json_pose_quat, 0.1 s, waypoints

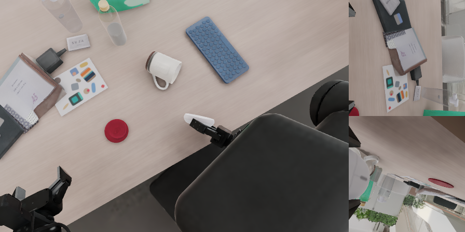R 195 -98 72, 95 28 -17, 6 37 93, 74. L 357 332 207, 79 -19 -58, -25 -97 -2, 107. Camera 158 31 833, 13 -11 -99, -66 -75 0
{"right": {"position": [0.195, -0.098, 0.072], "rotation": [0.470, 0.346, 0.682, 0.441], "gripper": 0.074}, "left": {"position": [0.357, 0.332, 0.207], "rotation": [0.050, 0.880, -0.117, 0.458], "gripper": 0.107}}

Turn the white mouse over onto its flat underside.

{"right": {"position": [0.193, -0.097, 0.068], "rotation": [0.554, 0.192, 0.741, 0.328], "gripper": 0.034}}
